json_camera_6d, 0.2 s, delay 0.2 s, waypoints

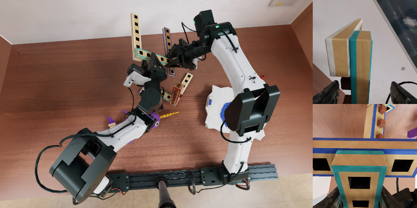R 45 -169 672, -79 21 58, 9 97 -23, 31. L -28 -161 609, -13 -97 22, 59 -25 -77, 50. Camera 786, 0 -32 -95
{"right": {"position": [0.045, -0.169, 0.672], "rotation": [0.608, 0.132, 0.783, 0.090, 0.968, -0.233], "gripper": 0.031}, "left": {"position": [-0.028, -0.161, 0.609], "rotation": [-0.797, -0.032, -0.603, 0.589, -0.255, -0.767], "gripper": 0.050}}

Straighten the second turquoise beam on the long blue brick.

{"right": {"position": [0.045, -0.169, 0.671], "rotation": [0.604, 0.125, 0.787, 0.092, 0.970, -0.224], "gripper": 0.000}, "left": {"position": [-0.020, -0.157, 0.617], "rotation": [-0.792, -0.068, -0.607, 0.603, -0.243, -0.760], "gripper": 0.051}}
